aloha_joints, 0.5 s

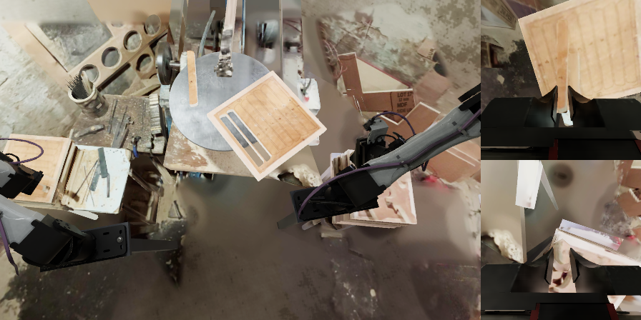R joints -70 144 39 20 -37 -71, 149 -510 -205, 58 13 -80, 7 -99 -11, 34. L joints 42 147 48 48 -15 -11, 256 592 -198, 26 59 -76, 86 -50 -9, 21. Camera -64 -56 702, 29 -6 -96, -18 -98 0
[0.740, 2.570, 0.829, 0.831, -0.264, -0.191, 0.24, -1.225, 2.518, 0.685, 0.352, -0.639, -1.237, 0.39]

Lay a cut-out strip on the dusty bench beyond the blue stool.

[0.690, 2.388, 0.749, 0.722, -0.273, -0.212, 0.00, -1.188, 2.356, 0.616, 0.289, -0.644, -1.216, 0.00]
